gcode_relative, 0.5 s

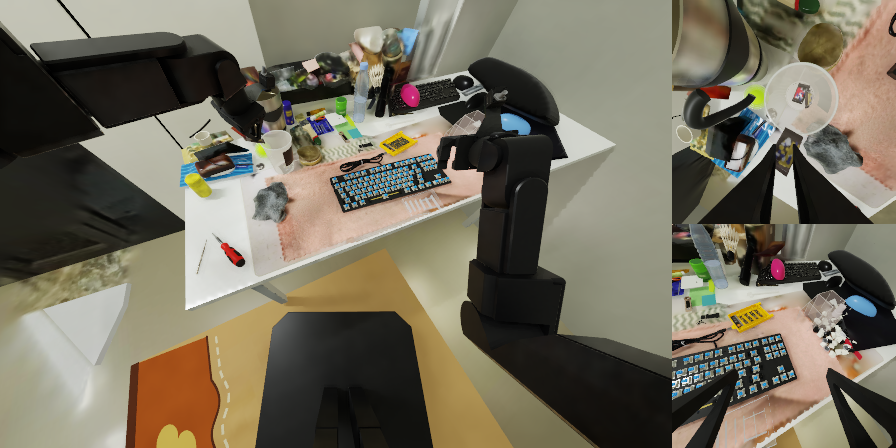R 601 -279 146, 82 -11 -56, -4 -99 13, 99. L 662 235 142, 26 1 -97, -61 -78 -17, 18. Base. Camera 219 26 447, 50 0 -86, -1 -100 0

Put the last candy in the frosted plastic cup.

T2 G91 G1 X21.3 Y-43.6 Z-3.3 A2.7 B7.3 C-16.5 S0.0
